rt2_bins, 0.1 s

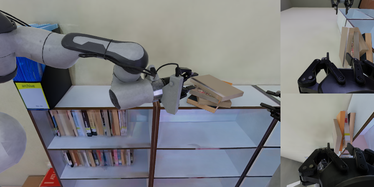R 371 -518 397, 75 66 1, 1 0 -100, 55. L 429 -235 448, 41 -91 0, 1 0 -100, 55. Camera -135 0 715, 87 -2 -50, -2 -100 1

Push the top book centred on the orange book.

1 128 128 128 128 128 128 95 128 128 128 128 128 128 95
